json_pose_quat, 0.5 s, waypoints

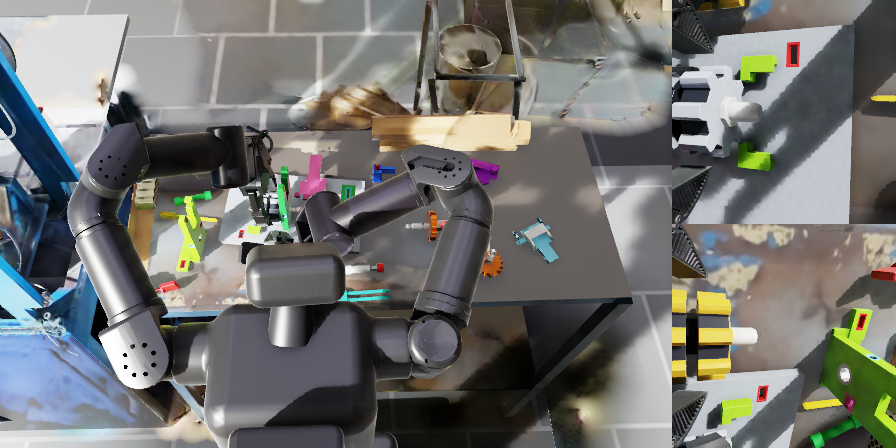R 333 95 26, 38 46 -80, 92 -11 38, 94. L 469 81 53, -3 -19 -98, 99 -10 -1, 94. Camera -323 -65 1276, 52 -1 -85, -2 -100 0
{"right": {"position": [0.333, 0.095, 0.026], "rotation": [0.030, -0.674, -0.667, -0.315], "gripper": 0.094}, "left": {"position": [0.469, 0.081, 0.053], "rotation": [0.062, 0.739, 0.667, -0.074], "gripper": 0.094}}

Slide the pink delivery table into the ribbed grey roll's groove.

{"right": {"position": [0.303, 0.058, 0.091], "rotation": [0.029, -0.673, -0.668, -0.317], "gripper": 0.095}, "left": {"position": [0.471, 0.091, 0.173], "rotation": [0.075, 0.656, 0.748, -0.067], "gripper": 0.095}}
